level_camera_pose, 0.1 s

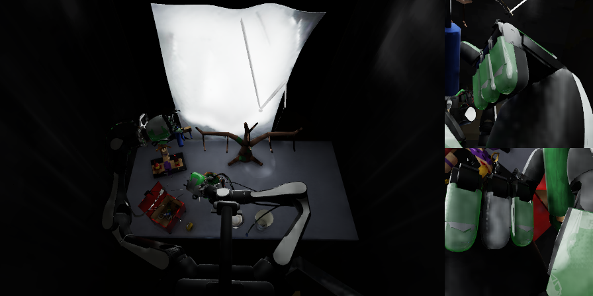R -102 1135 512, -17 98 -12, 81 8 -58, 22, tips 39 97 67, 42 47 73, 23 75 5, 37 73 -8, 46 76 -27. L -201 889 671, 63 76 17, 74 -65 16, 19, tips 22 -94 80, 22 -48 82, 17 -74 18, 35 -74 8, 51 -73 -3. Camera 1291, 0 83 56, 100 0 0
R475784378483598488581508442022t500500500i500500500m500500500r500500500l500500500 L450722418563576517574435516019t500500500i500500500m500500500r500500500l500500500

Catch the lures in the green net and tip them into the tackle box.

R478790382497600495577499437000 L450722418563576517574435516000
